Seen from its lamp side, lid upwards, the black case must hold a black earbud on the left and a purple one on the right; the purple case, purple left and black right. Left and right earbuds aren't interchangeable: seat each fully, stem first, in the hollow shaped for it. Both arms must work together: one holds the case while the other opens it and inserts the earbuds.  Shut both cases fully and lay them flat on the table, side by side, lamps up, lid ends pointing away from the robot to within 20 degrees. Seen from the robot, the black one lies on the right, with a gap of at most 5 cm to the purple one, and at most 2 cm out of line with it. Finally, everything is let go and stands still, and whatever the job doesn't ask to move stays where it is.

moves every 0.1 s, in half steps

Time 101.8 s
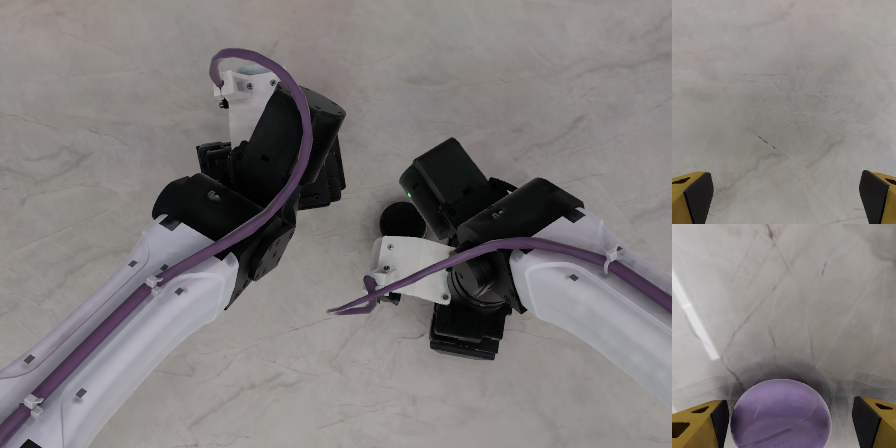C574 R535692285500600501517499598065 L490679320501578562599490510075

R507460491
R503460488498496502500
R497458490498492506500
R493460489499482518500
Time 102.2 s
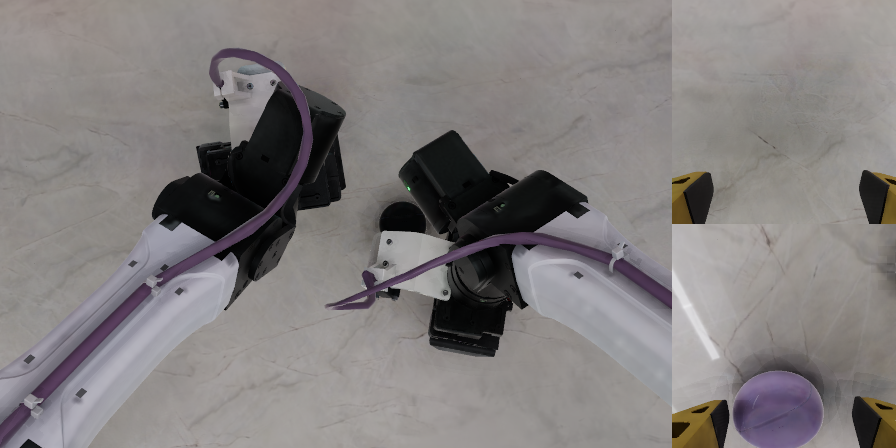C574 R534690286499600501517499598065 L490679320501578562599490510075

R487464489498472528500
R489468487497466534500
R493476485497462538500
R499486484497462540500
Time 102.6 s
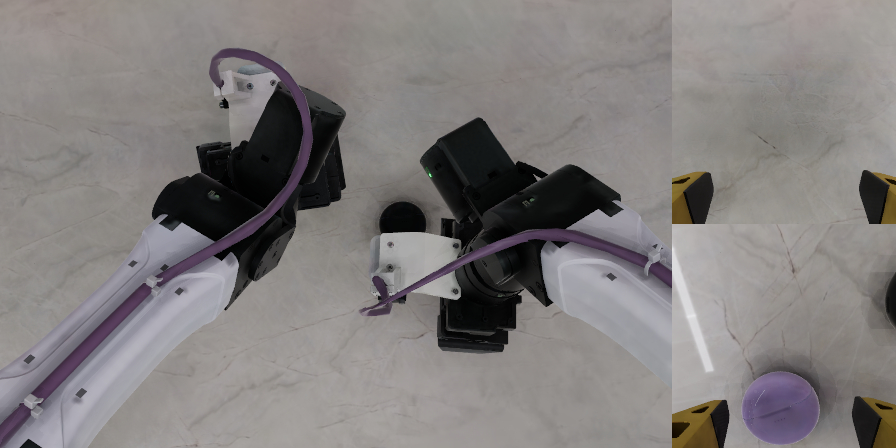C574 R532686286487599500505501600065 L490679320501578562599490510075

R499488482497460542500
R501486484498462546500
R503484486498462548500
R505484488500462548500
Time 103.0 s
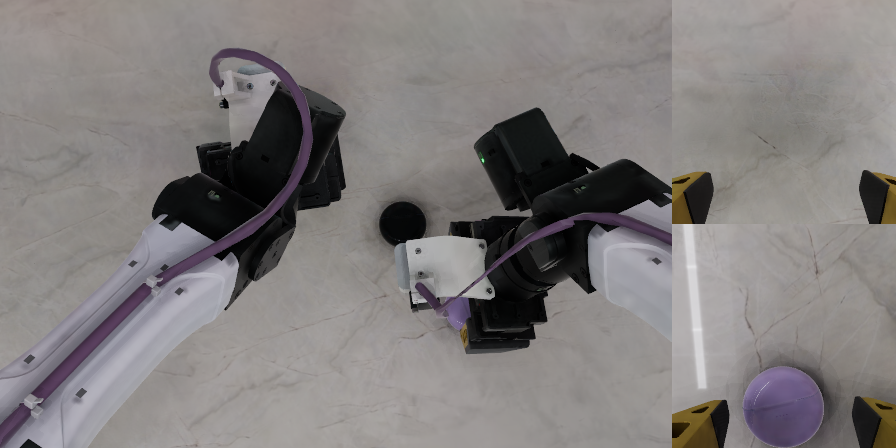C574 R534686285468594492488504599065 L490679320501578562599490510075

R505486488500464548500
R501490484499470538500
R499496482497470538500
R501504482495468540500
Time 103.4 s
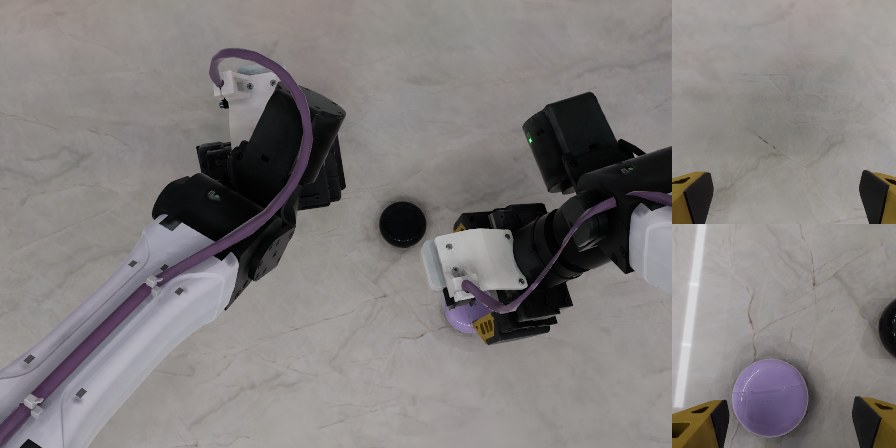C574 R535685287453588489475499597065 L490679320501578562599490510075

R502508480491474531500
R502506478492482523500
R496494478493488515500
R494490479493492511500
